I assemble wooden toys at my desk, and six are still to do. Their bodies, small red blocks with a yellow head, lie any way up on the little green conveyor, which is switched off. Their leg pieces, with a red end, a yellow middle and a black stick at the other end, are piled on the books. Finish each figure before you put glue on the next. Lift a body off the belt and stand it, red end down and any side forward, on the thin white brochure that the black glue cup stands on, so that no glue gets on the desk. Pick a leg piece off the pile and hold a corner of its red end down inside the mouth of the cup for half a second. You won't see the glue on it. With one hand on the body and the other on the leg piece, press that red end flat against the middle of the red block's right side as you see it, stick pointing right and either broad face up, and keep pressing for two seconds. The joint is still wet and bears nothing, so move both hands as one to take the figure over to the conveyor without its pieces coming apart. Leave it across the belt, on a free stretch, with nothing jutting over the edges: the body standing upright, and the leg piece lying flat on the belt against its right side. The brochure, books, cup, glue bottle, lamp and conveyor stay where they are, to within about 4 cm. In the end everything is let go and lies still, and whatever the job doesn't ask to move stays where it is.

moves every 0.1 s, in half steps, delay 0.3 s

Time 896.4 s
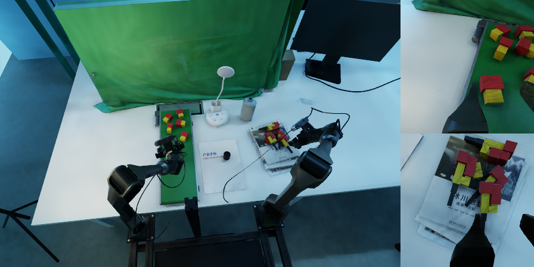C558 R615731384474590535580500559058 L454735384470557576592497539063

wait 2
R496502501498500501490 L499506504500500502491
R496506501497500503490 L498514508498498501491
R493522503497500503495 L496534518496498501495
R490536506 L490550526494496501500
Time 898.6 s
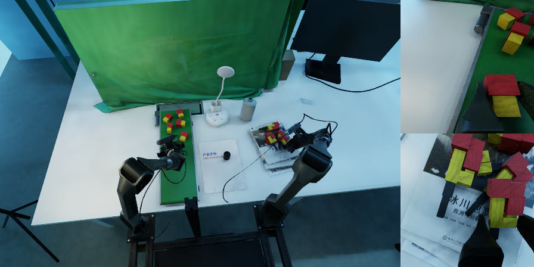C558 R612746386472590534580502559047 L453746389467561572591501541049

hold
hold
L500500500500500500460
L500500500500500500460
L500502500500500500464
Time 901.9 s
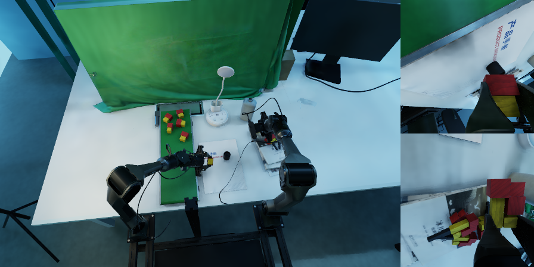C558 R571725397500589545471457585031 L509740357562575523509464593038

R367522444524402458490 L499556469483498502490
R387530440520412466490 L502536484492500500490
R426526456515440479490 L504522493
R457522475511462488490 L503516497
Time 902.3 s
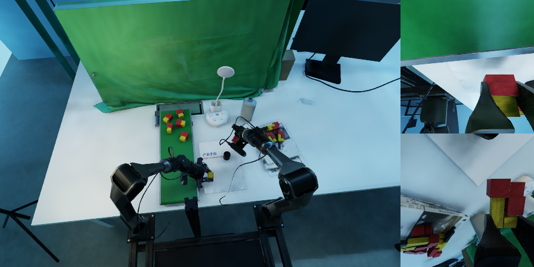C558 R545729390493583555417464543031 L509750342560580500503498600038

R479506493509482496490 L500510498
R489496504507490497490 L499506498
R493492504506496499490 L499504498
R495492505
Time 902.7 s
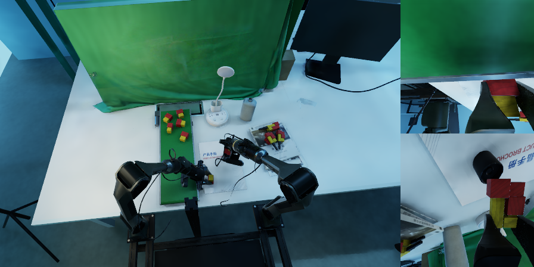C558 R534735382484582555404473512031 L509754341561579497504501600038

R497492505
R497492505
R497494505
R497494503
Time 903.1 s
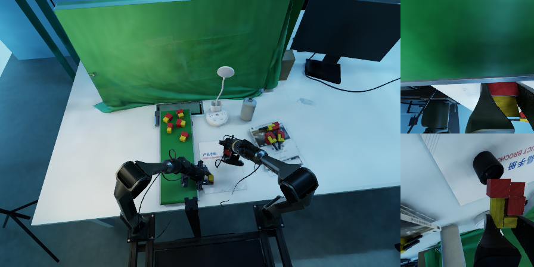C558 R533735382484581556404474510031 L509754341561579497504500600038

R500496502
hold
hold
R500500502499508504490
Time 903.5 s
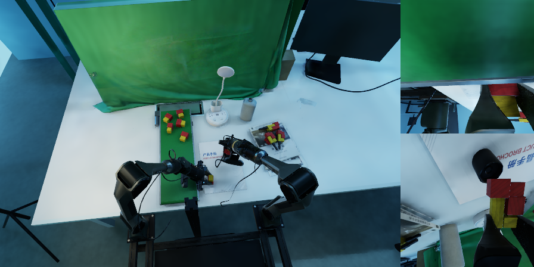C558 R533734382484580557404474509031 L509754341561579498503501600038

R501504502498518508490 L501502496
R501510502498518508490 L501504496
R503516503499516506490 L499504496
R504530501498508501490 L499504498
R502540499 L499504498
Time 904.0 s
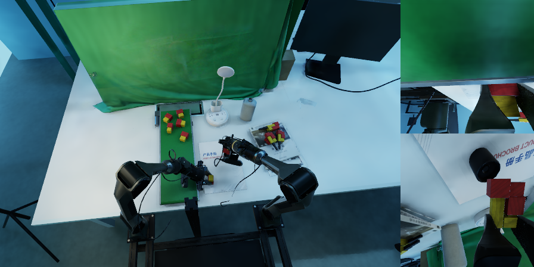C558 R533734383484580558405471513031 L509754341561579498503500600038

R500534498 L499504498
R500524498 L499504498
R500514498 L499504498
R500512498 L499504498
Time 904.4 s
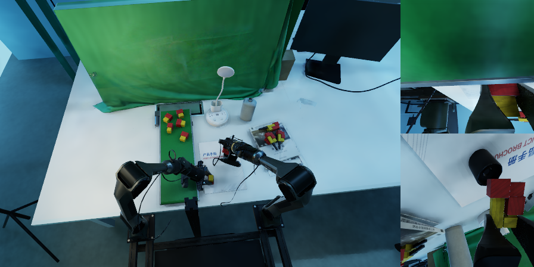C558 R533737383485579559407469518031 L509754341561579498503500600038

R500510498 L499504498
R503512497 L499504498
R503508497 L499504498
R502506499 L499504498
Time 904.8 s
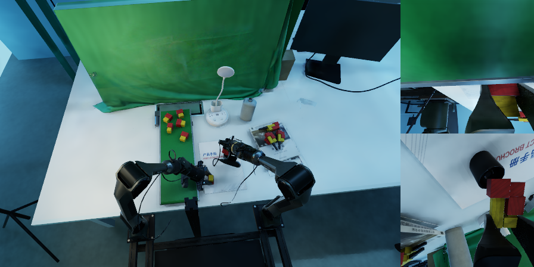C558 R533738383485579559407469518031 L509754341561579498503500600038

L499504498
L499504498
L499504498
R500500500 L499504498
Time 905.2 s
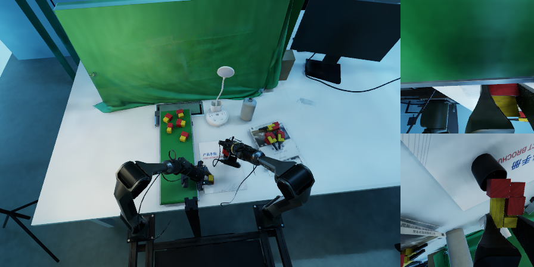C558 R533739383486580559407469518031 L509754341561579498503500600038

R500480500 L499504498
R500458500 L499504498
R501460494495508505490 L499504498
R503466488491516510490 L499504498
R506498456476544525490 L499504498
R508520430461566536490 L499504498
R507538399446592545490 L499500498
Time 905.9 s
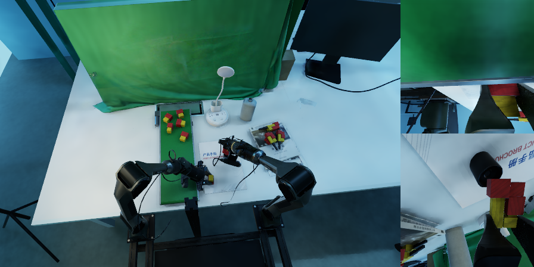C558 R533736383486581557407470520031 L509754341561579498503500600038

R506548378435604548490 L499498498
R502546361430612545490 L499496498
R498540352427616540490 L499496498
R490534360431606529490 L499496498
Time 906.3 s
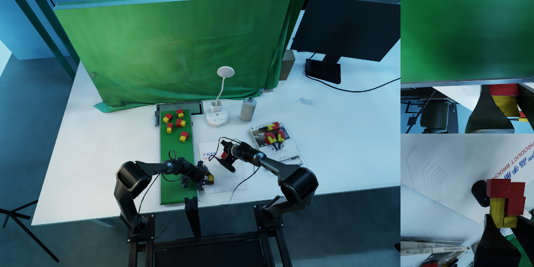C558 R534740372489589544427463557031 L509754341561579498503500600038

R485530371435594522490 L499496498
R482538411456562514490 L499496498
R482546444473538508490 L500496500
R486540472487518503490 L500496500
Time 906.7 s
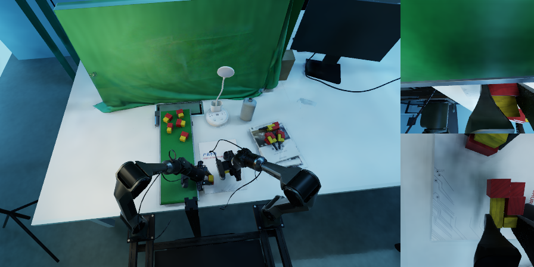C558 R533748350489598515482484597031 L509754341561579498503500600038

R488528489495508503490
R490512498499504504490
R492502498
R495498497
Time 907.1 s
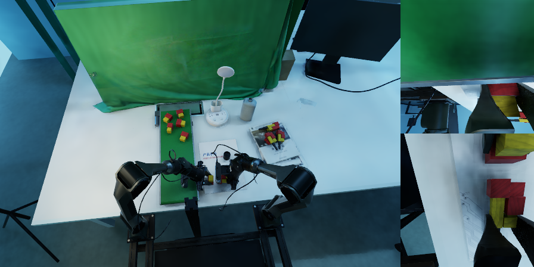C558 R531755341487599502503498600031 L509754340560580498503500600038

R497498497
R497498495
R497498495
R497498497
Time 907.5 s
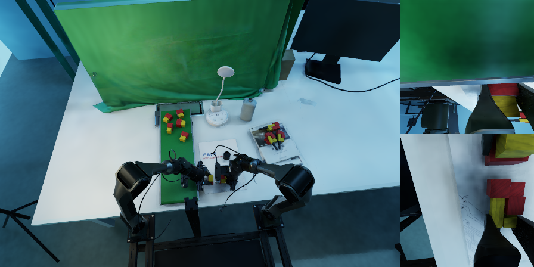C558 R531755341487599503504498600031 L509754340560580498503500600038

hold
hold
hold
hold
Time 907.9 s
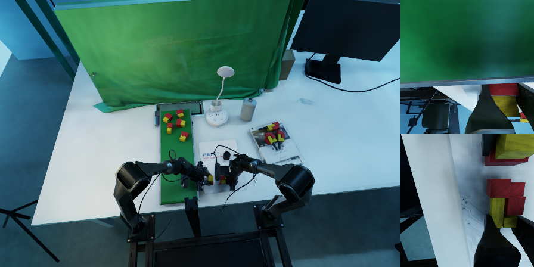C558 R530755340486599502505499600031 L509754340560580498504500600038

R496500501498502500490 L501500502
R494502501497502497490 L501504502501500496490
R487502501 L501504502
R481500502 L500506500
R481500504 L500508498
R480500506500500500490 L500508498
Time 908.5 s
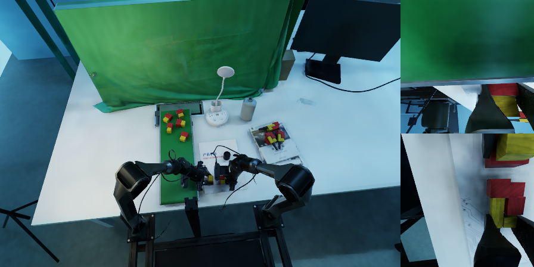C558 R529755340486599502505499600031 L509754340561579498503500600038

R481498510501500502490 L505508497
R480498514505500505490 L509508496499500498490
R482496514505500505490 L511508496
R480496514505500505490 L511510496
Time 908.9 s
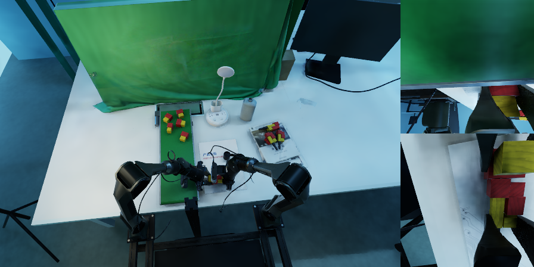C558 R526755341486599501506500600031 L509754340562578498503500600038

R480496514505500505490 L511510496
R480496514505500505490 L511508496
R482496514505500505490 L511510496
R482496514505500505490 L511510496
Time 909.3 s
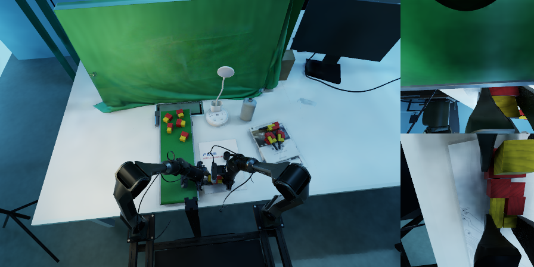C558 R526756341486599501506500600031 L509754340563578498503499600038

R480496514505500505490 L511510496
R482494514505500505490 L511510496
R482494514505500505490 L511510496
R482494514505500505490 L511510496
R482494514505500505490 L511510496
R483494512505500505490 L511510496
R483494512505500505490 L511510496
R483494512505500505490 L511510496
R483494512505502505490 L511510496
R483494512505502505490 L511510496
R483494512505502505490 L511510496
R483494512505502505490 L511510496
R483494512505502505490 L511510496
R483494512505502505490 L511510496
R483494512505502505490 L511510496
R483494512505502505490 L511510496
R483494512505502505490 L511510496
R483494512505502505490 L511510496
R483494512505502505490 L511510496
R483494512505502505490 L511510496
R483494512505502505490 L511510496
R483494512505502505490 L511510496
R482494514505502505490 L511510496
R483494512505502505490 L511510496
R483494512505502505490 L511510496
R482494514505502505490 L511510496
R483494512505502505490 L511510496
R483494512505502505490 L511510496
R481484512505502505490 L509492496
R479476509505500505490 L507474496
R464448506505500505490 L492450492
R454424502504500507490 L482426490502500499490
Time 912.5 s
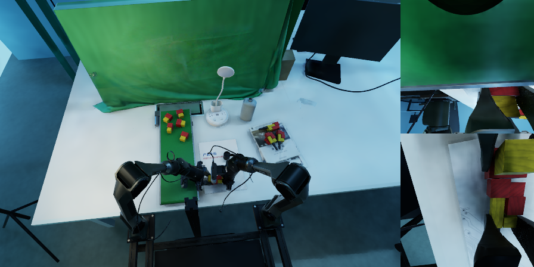C558 R526756341486599501505500600031 L509754340563578498503499600038

R438422493504498507490 L463426483500498498490
R423434486503498507490 L450438476499494498490
R435454489503498507490 L462460479
R427470489503498507490 L456478479499496498490
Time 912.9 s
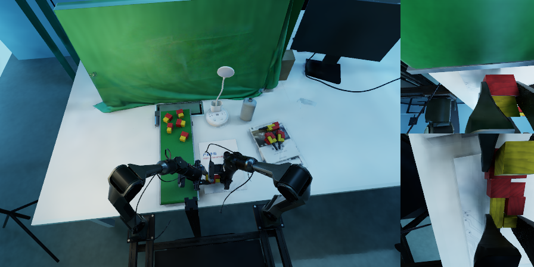C558 R521748340486599501504499600031 L504746339561579499503499600038

R417482486503498507490 L444488476499494498490
R426486491504498507490 L455492481
R423486488504498507490 L451494480
R415486486504498507490 L443494478501496496490
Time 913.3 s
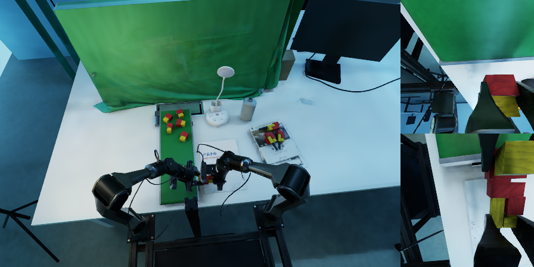C558 R513744337486599500501500600031 L495742336561579500500500600038

R426486491503498507490 L455494483
R423486488502498509490 L451494480501496496490
R415486486502498509490 L443494478499496496490
R427486489502498509490 L455494481
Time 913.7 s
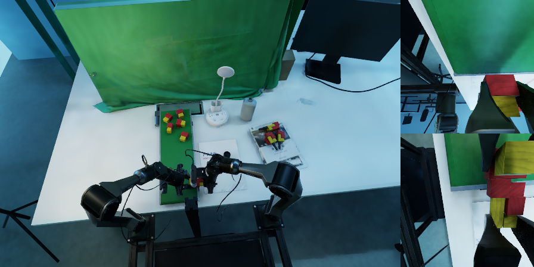C558 R502744333486599500498500600031 L485742332561579502498500600038

R423486488502498509490 L452494478499498498490
R413484486504498509490 L444492476
R425484488504498509490 L453494481500498498490
R427486487504498507490 L456494477499498496490
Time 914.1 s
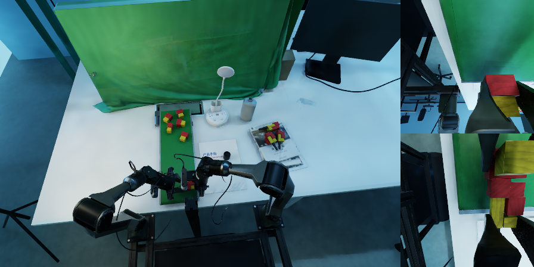C558 R493744330486599499496500600031 L475742329561579503495500600038

R431484490503498507490 L459494480
R431484490502498509490 L459494480
R448486494502500509490 L477492484
R454488495502500509490 L483494486499500496490
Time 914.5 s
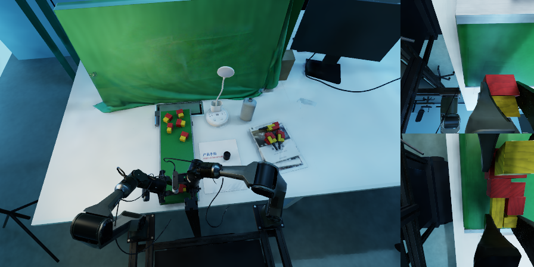C558 R483744327486599499494500600031 L466742325561579505492500600038

R458490496502500509490 L487496487
R458490496503500507490 L487498487
R466490498503500507490 L496498489
R473494502503502507490 L502502492497502495490
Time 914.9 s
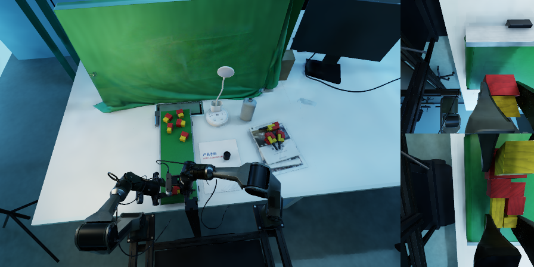C558 R477744326486599499493500600031 L460742323561579506491500600038

R476500505504502509490 L508506494497500493490
R478504505504502509490 L507510496497500493490
R478508507504502509490 L509514496497500493490
R477504509504502509490 L508508500
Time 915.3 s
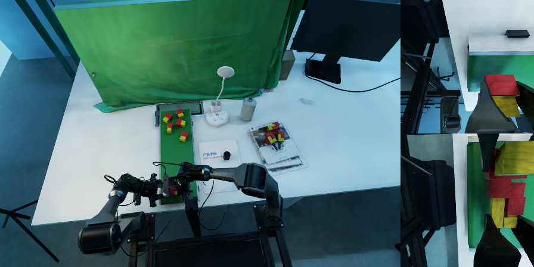C558 R475745325486599498492500600031 L457743322561579506491499600038

R479502509504502509490 L510506500
R480500508504502509490 L511504498497498495490
R480498508504502509490 L511502498497498495490
R482496508504502509490 L511502498495500495490
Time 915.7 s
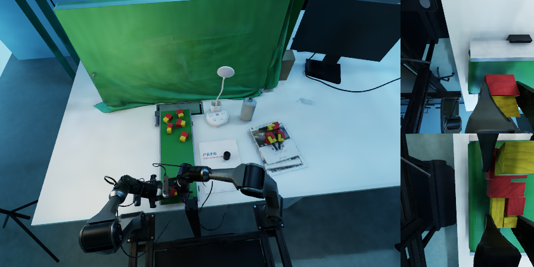C558 R474747324486599498492500600031 L457745322561579507491498600038

R482494508504502509490 L511500498495500495490
R482494508504502509490 L513498499495500495490
R482494508503502507490 L513498499497500493490
R484492507503502507490 L513496499496500493490
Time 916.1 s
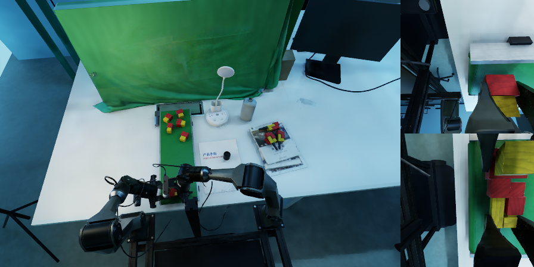C558 R474747324486599499492500600031 L457746322560579507491498600038

R484492507503502507490 L513496497496500493490
R484492507503502507490 L513496497496500493490
R489494504501500504490 L509498498497500495490
R494496499 L504500499499500498490
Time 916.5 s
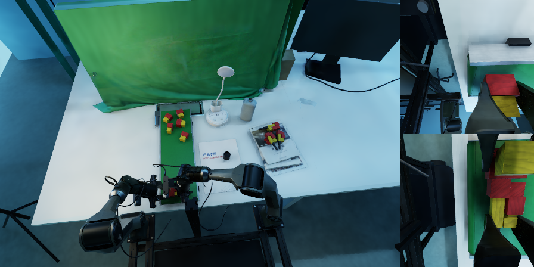C558 R474748324486599499492500600031 L456746322560580507491498600038

R496502499500500502490 L504502499
R497510497 L502504500
R497508497 L504504499
R499506498 L504502499
R500504498500500500516 L506500499499500498516
R500504498500500500516 L508500500499500498516
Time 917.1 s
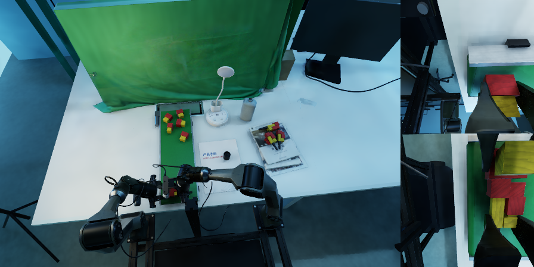C558 R474748325485599499492499600031 L456746322560580507491497600038

R500504498500500500514 L508500500497500497514
R511504498 L504500499
R515506497497500493500
R515506497497500493500
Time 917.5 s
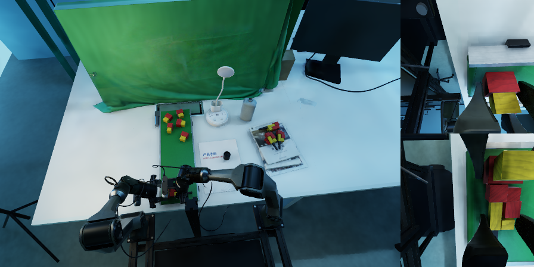C558 R471748325481598500492498600046 L457746322560579507492497600052

R513506499497500493500
R513504499499500494500
R508502500
R510474500 L492474500
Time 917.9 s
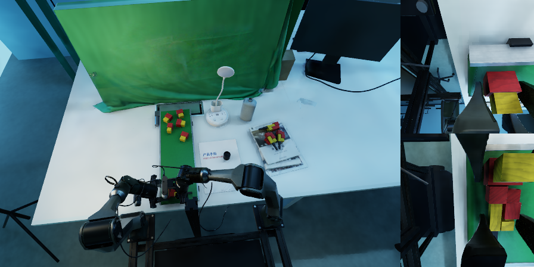C558 R472748324482598500492498600046 L457746322561579507492498600052

R516448502 L484448500
R518434504 L477438503503500505500
R516426510 L472442504507500512500
R519444541501508504500 L465468537525510524510
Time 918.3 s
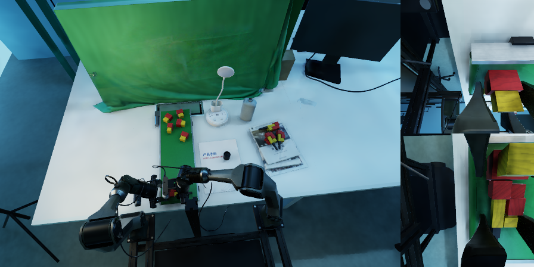C558 R474748324485599499492500600046 L457745322562579505492500600052

R526464572499516504500 L455488569541522534510
R545474613499528504512 L445500619567540549505
R562476638499534504512 L436504657584554561500
R580476646499538506506 L443500680592566571500
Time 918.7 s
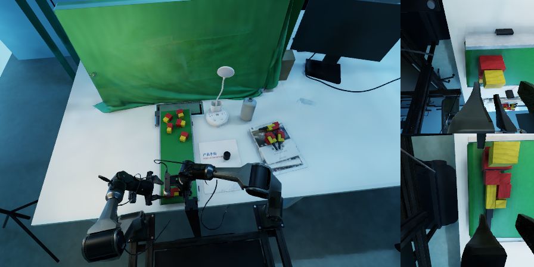C558 R477740326486599499495500600046 L453737324557582507494495600059

R595478646499538504500 L453492690593572576500
R608480635497538503500 L480482690593578577500
R616480626497538503500 L500476689593582577500
R625480616499540506500 L531470680593586577500
